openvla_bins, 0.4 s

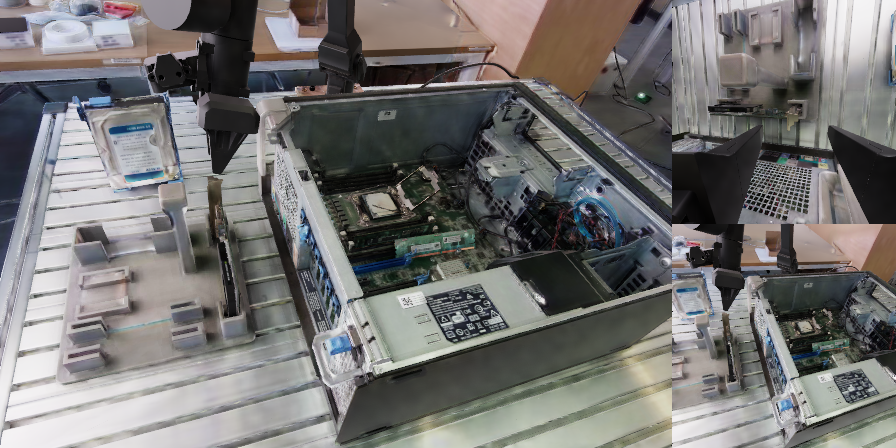R -154 -88 532, -23 87 44, -33 -49 81, 60. Camera 487, 11 -68 -72

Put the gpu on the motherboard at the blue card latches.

127 136 131 128 129 128 106
